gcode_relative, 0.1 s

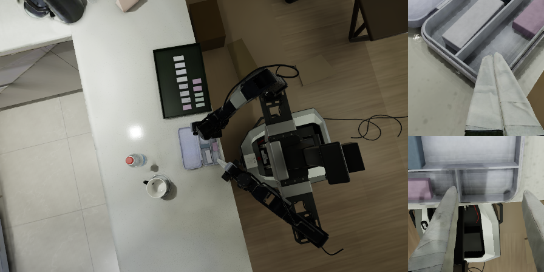R 326 -220 57, 19 0 -98, -7 -100 -1, 50. L 315 -57 21, 56 -72 -41, -79 -62 0, 0. Camera 389 -92 1234, -2 -9 -100, -97 23 0

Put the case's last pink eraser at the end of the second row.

T1 G91 G1 X-0.6 Y13.7 Z-1.6 A0.0 B0.0 C0.0 S50.1
